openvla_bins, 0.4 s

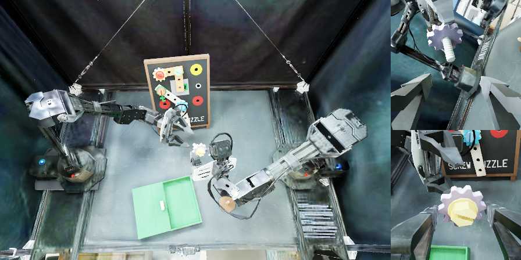R 15 75 763, -44 -49 75, 89 -17 41, 53. L -24 35 819, 88 43 -22, -21 74 64, 57. Camera 962, 0 -44 -90

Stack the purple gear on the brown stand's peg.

129 127 127 128 128 128 53 132 130 127 126 128 128 252
